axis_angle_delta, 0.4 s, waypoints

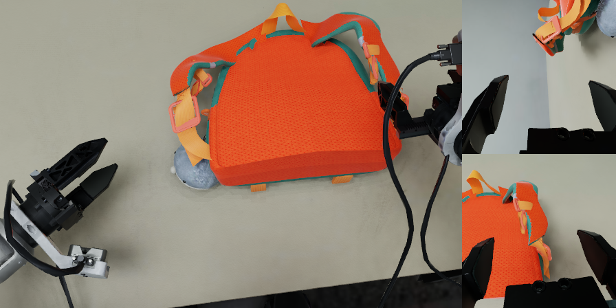R 367 -201 209, 84 14 -53, 16 -99 -1, 82. L 301 178 140, 71 -70 -7, -2 9 -100, 82. Camera 100 22 681, 35 0 -93, -1 -100 0

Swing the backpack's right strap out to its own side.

right position: 0.0 -0.4 -0.3; rotation: -0.40 0.49 -0.78 1.1; gripper: 8.3
left position: 0.0 0.0 0.0; rotation: 0.36 0.11 -0.93 0.2; gripper: 8.3
